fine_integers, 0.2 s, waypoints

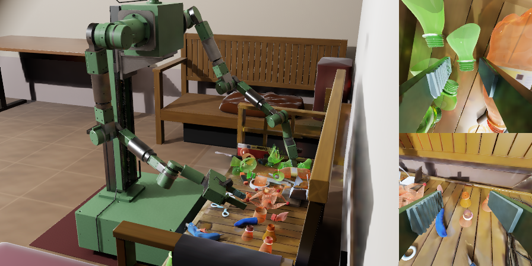R 571 -338 160, 85 24 -48, 26 -96 -1, 68. L 687 312 42, 24 14 -96, 30 -95 -6, 43. Base. Camera 873 -1655 916, -32 89 -34, 94 34 0
57140,-33780,16046,-25592,-3391,-15250,6809,68704,31201,4156,-29827,-4478,-3966,4285,0,0,0

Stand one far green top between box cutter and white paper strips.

57138,-33781,16048,-25591,-3389,-15251,6826,68993,31364,2933,-29827,-4478,-3966,4098,-8,6,-1
